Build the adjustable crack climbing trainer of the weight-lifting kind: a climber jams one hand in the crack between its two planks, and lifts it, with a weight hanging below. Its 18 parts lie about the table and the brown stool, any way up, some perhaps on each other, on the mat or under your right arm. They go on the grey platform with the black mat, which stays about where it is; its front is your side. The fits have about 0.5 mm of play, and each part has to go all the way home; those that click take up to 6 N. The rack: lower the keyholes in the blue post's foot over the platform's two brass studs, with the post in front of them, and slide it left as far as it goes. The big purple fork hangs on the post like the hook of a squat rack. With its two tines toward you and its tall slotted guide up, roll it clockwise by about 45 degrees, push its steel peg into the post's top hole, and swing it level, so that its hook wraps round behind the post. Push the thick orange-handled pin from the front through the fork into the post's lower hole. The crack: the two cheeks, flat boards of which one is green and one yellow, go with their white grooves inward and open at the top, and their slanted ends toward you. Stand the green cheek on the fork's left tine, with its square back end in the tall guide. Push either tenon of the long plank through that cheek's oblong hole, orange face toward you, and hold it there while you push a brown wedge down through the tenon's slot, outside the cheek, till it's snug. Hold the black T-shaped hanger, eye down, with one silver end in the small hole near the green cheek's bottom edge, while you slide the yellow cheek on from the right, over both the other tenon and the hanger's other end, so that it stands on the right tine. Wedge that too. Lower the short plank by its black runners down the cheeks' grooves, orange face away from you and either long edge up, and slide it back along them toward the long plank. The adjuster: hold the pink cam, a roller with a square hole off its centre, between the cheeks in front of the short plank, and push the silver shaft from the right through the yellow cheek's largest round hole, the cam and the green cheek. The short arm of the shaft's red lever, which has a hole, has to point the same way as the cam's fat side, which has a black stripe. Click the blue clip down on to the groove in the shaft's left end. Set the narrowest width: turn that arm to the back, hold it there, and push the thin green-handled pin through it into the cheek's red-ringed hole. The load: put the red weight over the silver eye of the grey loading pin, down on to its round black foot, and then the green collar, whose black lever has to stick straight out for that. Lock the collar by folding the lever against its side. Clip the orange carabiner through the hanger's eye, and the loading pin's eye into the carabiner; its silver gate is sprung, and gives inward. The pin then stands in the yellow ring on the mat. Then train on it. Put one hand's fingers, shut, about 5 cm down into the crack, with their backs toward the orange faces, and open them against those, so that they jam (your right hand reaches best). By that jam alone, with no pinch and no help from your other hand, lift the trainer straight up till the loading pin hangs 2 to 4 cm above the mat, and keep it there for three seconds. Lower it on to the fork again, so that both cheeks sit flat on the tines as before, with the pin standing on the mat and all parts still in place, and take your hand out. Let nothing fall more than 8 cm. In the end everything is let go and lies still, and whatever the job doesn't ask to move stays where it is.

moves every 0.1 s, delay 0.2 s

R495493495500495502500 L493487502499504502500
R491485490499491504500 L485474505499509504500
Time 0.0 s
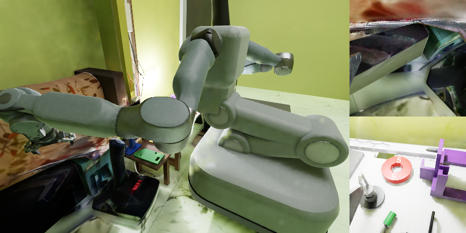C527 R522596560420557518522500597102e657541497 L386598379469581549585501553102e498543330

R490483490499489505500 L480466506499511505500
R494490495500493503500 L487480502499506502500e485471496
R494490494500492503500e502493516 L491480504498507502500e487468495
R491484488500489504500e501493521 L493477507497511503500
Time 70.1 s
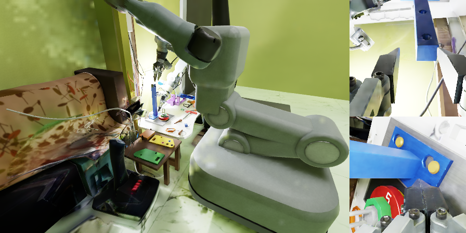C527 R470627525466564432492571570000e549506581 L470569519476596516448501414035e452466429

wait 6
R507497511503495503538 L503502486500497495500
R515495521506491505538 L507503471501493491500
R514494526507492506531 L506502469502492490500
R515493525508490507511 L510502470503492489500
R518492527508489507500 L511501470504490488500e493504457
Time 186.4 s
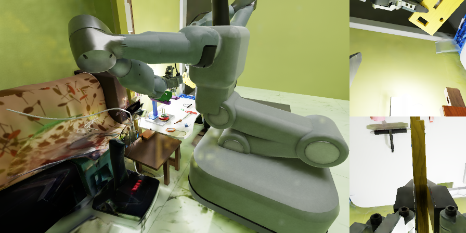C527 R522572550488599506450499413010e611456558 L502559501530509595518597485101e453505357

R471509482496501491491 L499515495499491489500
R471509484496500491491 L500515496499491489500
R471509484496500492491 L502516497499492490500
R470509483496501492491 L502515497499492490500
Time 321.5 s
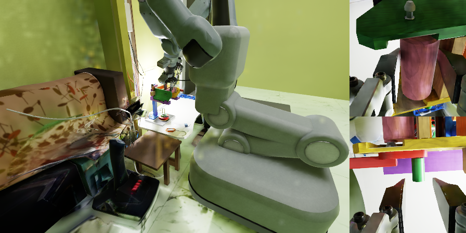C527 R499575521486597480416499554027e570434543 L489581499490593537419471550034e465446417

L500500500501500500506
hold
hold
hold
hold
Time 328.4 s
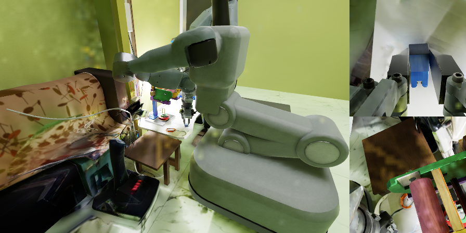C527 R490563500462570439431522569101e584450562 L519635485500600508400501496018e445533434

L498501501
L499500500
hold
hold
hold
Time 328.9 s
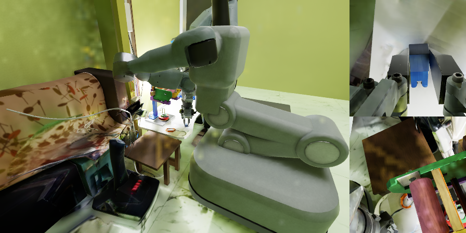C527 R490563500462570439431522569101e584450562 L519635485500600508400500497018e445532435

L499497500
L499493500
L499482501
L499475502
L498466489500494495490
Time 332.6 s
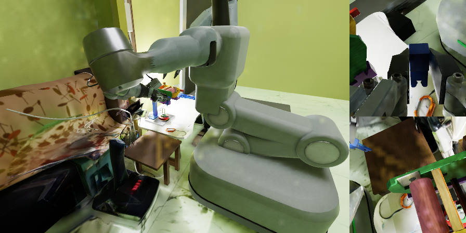C527 R490563500462570439431522569101e584450562 L493575459569541559550532419018e472511337

L491490529496485489490
L496490533497487489490
L498492532498489490490e491510508
L500494527498492492490e492510507
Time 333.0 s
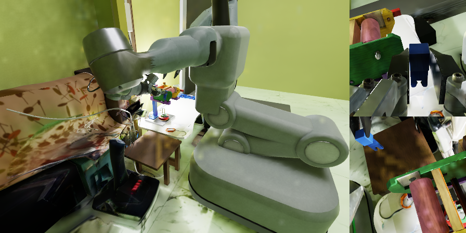C527 R490563500462570439431522569101e584450562 L489570471561533572571518432018e471512337

L500495522499494494490
L499496519499495496490
L499497516499495497490
L500497513500496497490
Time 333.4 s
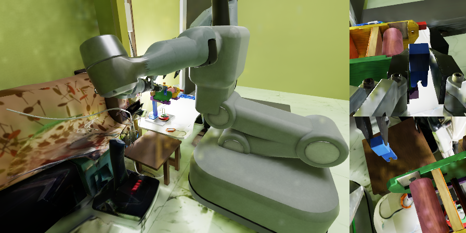C527 R490563500462570439431522569101e584450562 L488567481556529578580508440018e468514340

L500498510500498497490
L499499508499498498490
L498500508
L499499508500498499490
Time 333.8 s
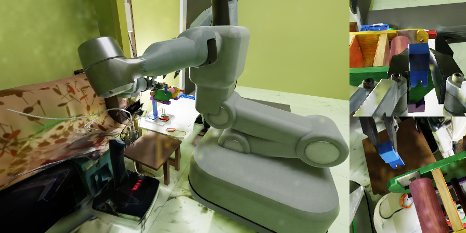C527 R490563500462570439431522569101e584450562 L488566486553527580583504444018e466515342

L499498508500498498490
L499498507499498498490
L499499504
hold
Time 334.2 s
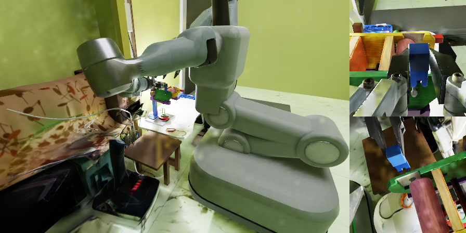C527 R490563500462570439431522569101e584450562 L488566489552526581584502446018e464516344

hold
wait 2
L499503502500499503490
L499507502500500504490
L501507501499501503490
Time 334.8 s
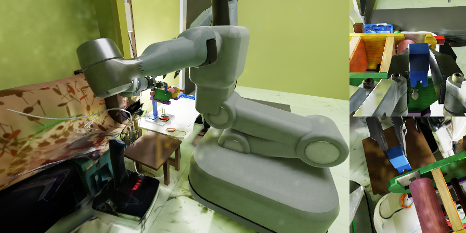C527 R490563500462570439431522569101e584450562 L488566490551527582585502447018e464516344

L500506501
L499505500
L499506500
L499506500
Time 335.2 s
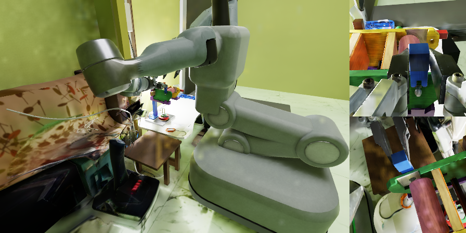C527 R490563500462570439431522569101e584450562 L488568491550529581584504446018e463516345

L500506500
L499506500
L500505499
L500503499
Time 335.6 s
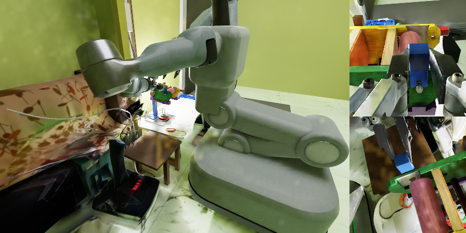C527 R490563500462570439431522569101e584450562 L488570491550529581584504446018e463516345

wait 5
L499502500
L499503499
L499504499
L500504500500499499490
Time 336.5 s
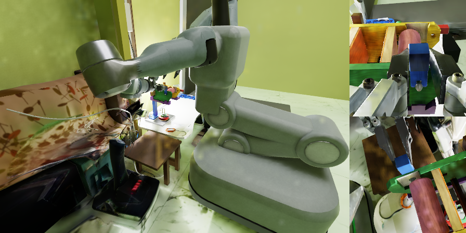C527 R490563500462570439431522569101e584450562 L488570491550529581584504446018e463517345

L500504500
L500503500
L500503500
L500504500
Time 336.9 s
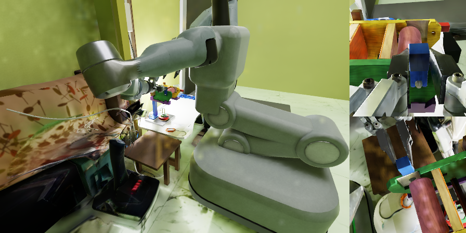C527 R490563500462570439431522569101e584450562 L488572491550529582585504447018e463517345

L499504500
L499504499
L499504499
L499504499
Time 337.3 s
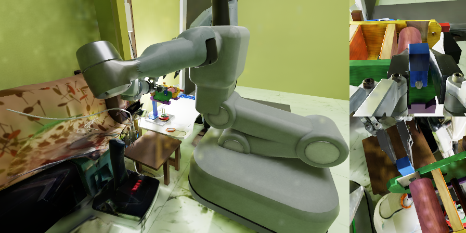C527 R490563500462570439431522569101e584450562 L488572491550528582585504447018e463517345

L499504499
L499504499
L499504499
L499504499
L499504499
L499504499
L499504499
L499504499
L499504499
L500502500500500500515
L500500500500500500515
L497498495500500500513
L494494492
L494493494
L495494496
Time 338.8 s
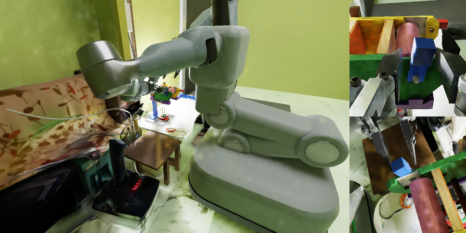C527 R490563500462570439431522569101e584450562 L487572489550529582585503447031e463517345

L496493496
L495493495
L495494496
L495494496
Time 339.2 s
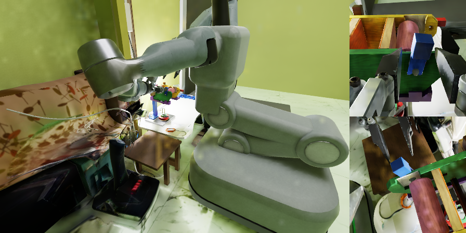C527 R490563500462570439431522569101e584450562 L486572486550529582585503447031e465516343

L495494495
L496494498
L498495500
L499495501
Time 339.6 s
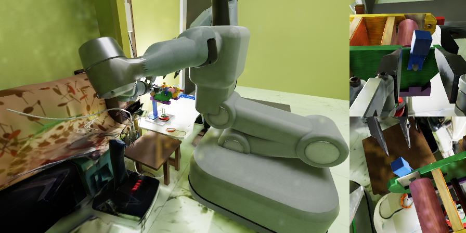C527 R490563500462570439431522569101e584450562 L484571484550528582585503447031e467515341

L500496501
L500496501
L499496501
L499496501
L500496501
L500496501
L500496501
L500496501
L500496501
L500496501
L500498501
hold
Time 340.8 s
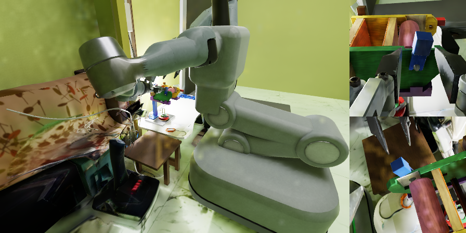C527 R490563500462570439431522569101e584450562 L484570484550528582585504447031e467515341

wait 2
L508500495502506505491
L516500490504512510491
L518501490506514512493
L518502491506515513500
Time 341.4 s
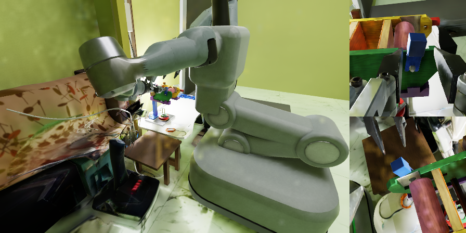C527 R490563500462570439431522569101e584450562 L486570483553529580581509442027e467515341

L516504491505515512500
L514504492505514512500
L512506492505514513500
L512505492506514512500
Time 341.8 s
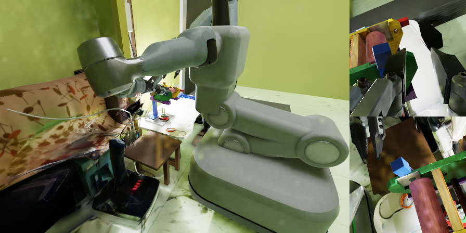C527 R490563500462570439431522569101e584450562 L494571479564533569564528428023e465515343

L512506494506514512500
L511508494505515512500
L510508494505515512500
L507509495506514513500e493510509
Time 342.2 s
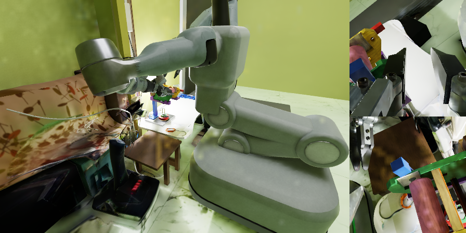C527 R490563500462570439431522569101e584450562 L499574475570540558541544420023e462516346

L507509495506514513500e494511509
L509509496505514511500
L508510496505515512500
L507511496506515512500
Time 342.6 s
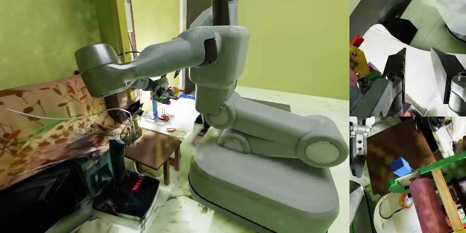C527 R490563500462570439431522569101e584450562 L502578473573550547515555418023e458519350

L506511497506515512500
L506512497505514512500
L506511497505515512500e494512512
L506511496506515512500e495513511
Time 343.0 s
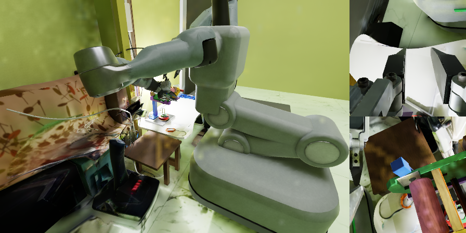C527 R490563500462570439431522569101e584450562 L504583471572560535487562422023e454521356

L506512498506514512500
L506512497505514512500
L506512497505515512500
L505513497506515512500
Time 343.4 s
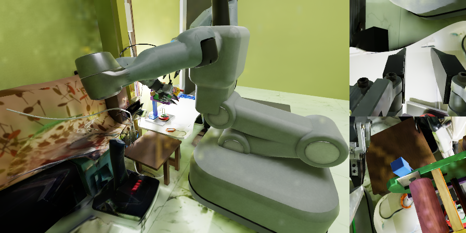C527 R490563500462570439431522569101e584450562 L505588470566570526460562433023e452523361

L505513498506515511500
L505512497506516511500
L499516492504517513500e484434533
L498517490503516513500e492472523
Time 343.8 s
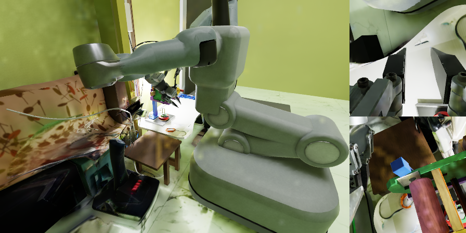C527 R490563500462570439431522569101e584450562 L508593470558579521437559449023e447517368

L501516496504515512500
L502516498505514512500
L502517499505514511500
L502517499505515511500e494493522
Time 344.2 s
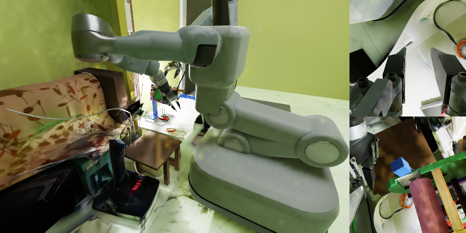C527 R490563500462570439431522569101e584450562 L506600468545588514417547469023e442502378

L500518500505515512500e494488525
L498518499505515512500
L498519500505515511500
L498520501505514511500e496494526
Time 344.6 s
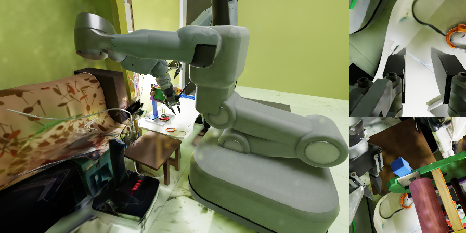C527 R490563500462570439431522569101e584450562 L505607469531594513406532491023e440501386

L497521501504513511500e496489530
L495518500503512509500
L496514500502509507500
L498512499502507505500e500488523
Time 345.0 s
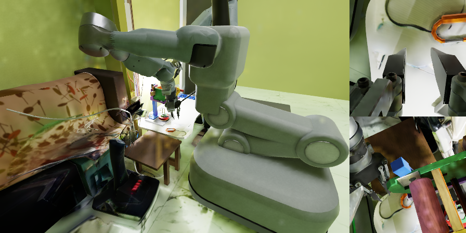C527 R490563500462570439431522569101e584450562 L503615470518597516402516512023e438500396

L498510500502506504500e501481526
L496508499501505504500
L497507500501504504500
L497507501501503503500e503486522
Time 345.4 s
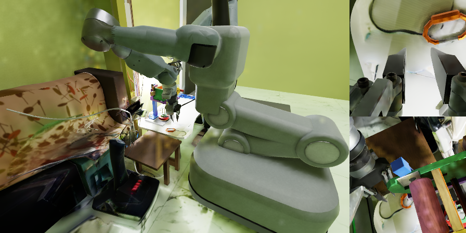C527 R490563500462570439431522569101e584450562 L501619471512598517403508523023e438496404

L498508501501504503500e504482526
L494507501501504504500
L496505500
L499502500e502493509
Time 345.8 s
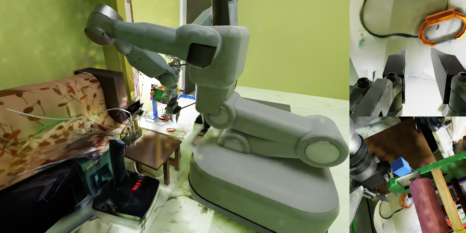C527 R490563500462570439431522569101e584450562 L500622471509598519404503528023e439492411

Le502493508
hold
hold
hold
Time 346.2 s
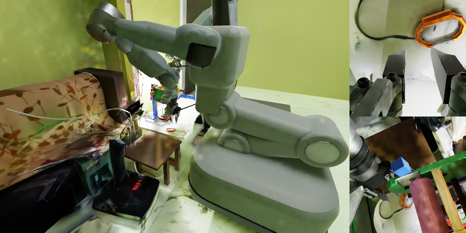C527 R490563500462570439431522569101e584450562 L500622472508598519404502529023e440491414

L500515503
L501530507
L501526504
L500519503
L500518504
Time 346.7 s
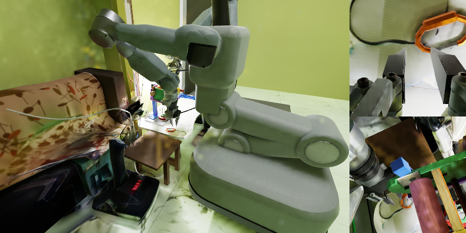C527 R490563500462570439431522569101e584450562 L500629473508598519404502529023e439496418

L501516502
L501511501
L500505501500500501478
L499502501500500501478
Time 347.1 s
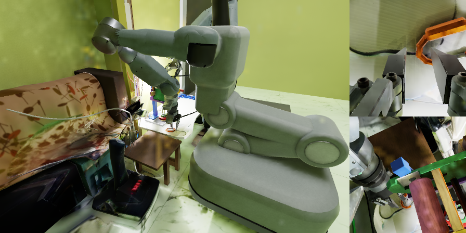C527 R490563500462570439431522569101e584450562 L500635474508598519404502529023e439501421

L500501500500500500486
hold
hold
hold
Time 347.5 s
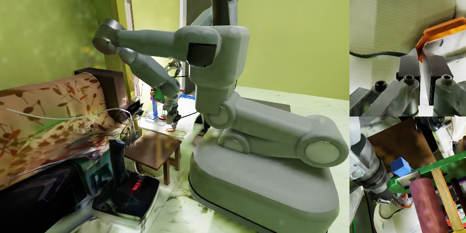C527 R490563500462570439431522569101e584450562 L500636474507598519404501529006e439501421

L501496500
L501492500
L500482501
L500475501
L512475504501494495496
L525478505501487489496
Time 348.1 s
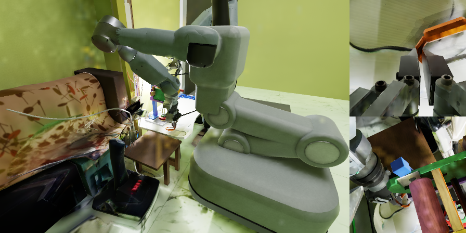C527 R490563500462570439431522569101e584450562 L500632474507598519404502528006e439499420

L527482507502485487496
L526484509502485488496
L525486509501485488496
L523486510501486487496
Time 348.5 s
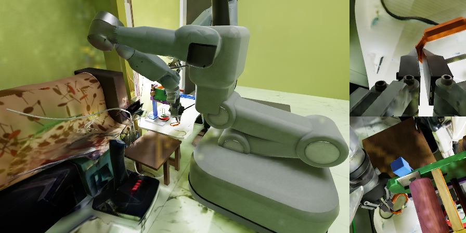C527 R490563500462570439431522569101e584450562 L509624476518596522402515511006e438498413

L520488511501485487496
L518490513501485487496
L518491513501485487496
L515492514501485488496
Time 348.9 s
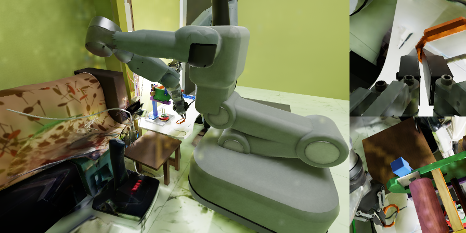C527 R490563500462570439431522569101e584450562 L517619480529591528406533490006e438502407

L513494515501485488496
L512495516501485487496e501524483
R499497511495505504460 L510496516501484487496e502526482
R499494522490510508460 L510496516501484487496
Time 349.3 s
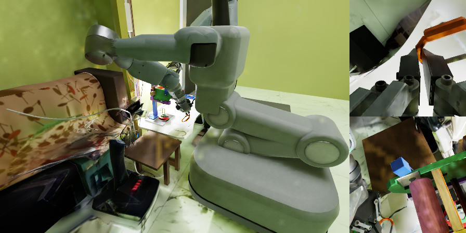C527 R490563500462570439431522569101e586450562 L523616486538585537418549471006e437509402

R505500524489514508460 L510496516501485487496
R510506520490515507460 L509497517500485487496
R516512514490516506464 L508498517500485488496
R518515511491516505477 L507498518501485488496
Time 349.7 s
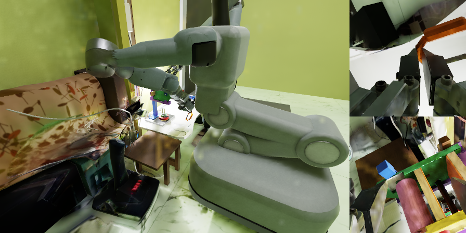C527 R490562508446558439439523576055e597458566 L528614493544576547437564455006e438519396

R522519508492517503491 L507498517501484487496e507529487
R524521507492518502500 L506499518501484487496e509531488
R526523505493518501500 L506500518500485487496
R526524505494519500500 L504501519500485487496
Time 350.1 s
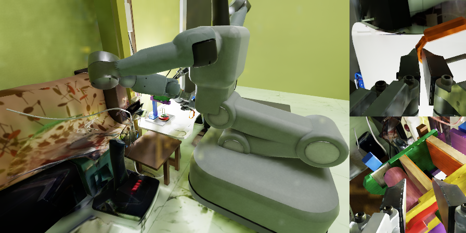C527 R498569514426545450459529586026e606464566 L531613501545567560464575444006e441530393

R526525503494519499500 L502502521501484487496
R527526502494519499500e514527509 L501504521501485487496
R528526502495519498500e518533509 L500505521501485488496
R527525502496520498500 L497506523500485488496
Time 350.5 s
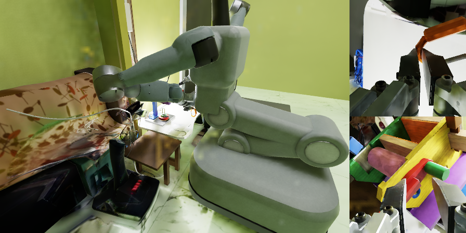C527 R507577517416541466479533592026e607468568 L532613508543559569488579440006e444539391

R517516500497512498500 L500504514500491492496
R518518498497511497500 L496505515501492493496e511520496
R521521501499514498500e519536502 L495506519501489491496e515525496
R520520498497512497500e522532499 L495507515500490492496
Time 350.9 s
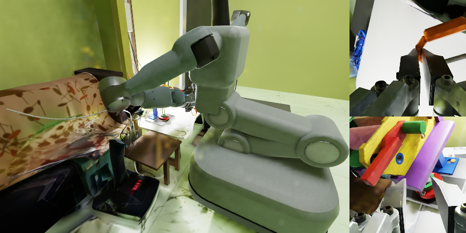C527 R515586518411542484501537593026e613480572 L531615516538552576510579440006e448548391

R518520500498511498500 L495506516500491492496
R522523501500513497500 L492508520500489491496
R523524499500513497500 L492508519500490492496
R524525497500513497500e520537492 L496505509500495496496
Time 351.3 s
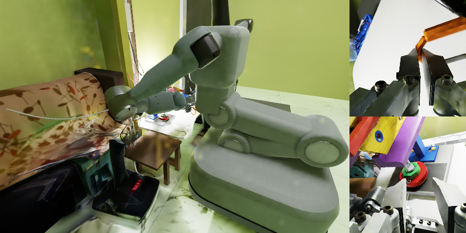C527 R523593518410545499517538591026e620492571 L529618522533548582528577443006e453556390

R527529496500514497500e533544480 L498501503
R530533495500516496500e559540452
R524529493499514497500e558535449
R520528487498513498500e559535440
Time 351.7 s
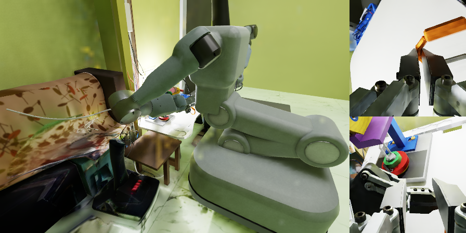C527 R531600520413548511530535589026e629501566 L527620526530546584536576445006e455560390

R515524485498511499500e552530439
R510516492499507499500
R509511499500504499500
R508509499500504499500e521500462
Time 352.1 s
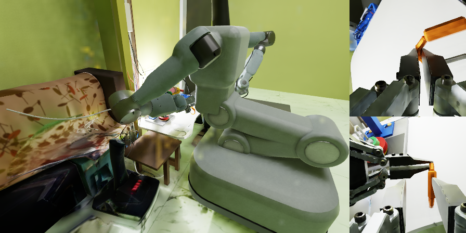C527 R538609517417551523544534583026e648510546 L527619526530546584536576445006e455560390

R507507499500503499500e523497456
R507505502501503499500
R506505502
R505506500500502499500e512499469
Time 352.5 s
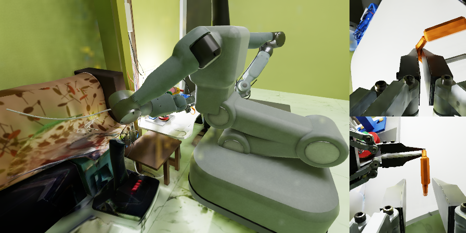C527 R541612516419552527548534581026e656510533 L527619526530546584536576446006e455560391

R504505499500503499500e514498460
R506505502501504499500
R503503501
R501502500e502498491
